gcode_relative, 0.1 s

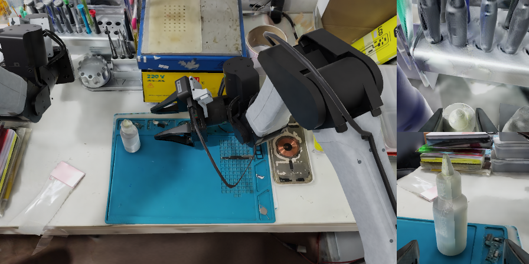R 340 62 61, -18 98 -10, 98 18 -2, 59. L 487 294 87, 82 16 -55, 18 -98 -2, 22. Camera -2 -3 697, 45 -2 -89, -1 -100 2

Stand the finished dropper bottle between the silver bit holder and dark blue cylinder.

T1 G91 G1 X0.0 Y0.0 Z0.0 A0.0 B0.0 C0.0 S59.8
T2 G91 G1 X0.0 Y0.0 Z0.0 A0.0 B0.1 C0.0 S11.0
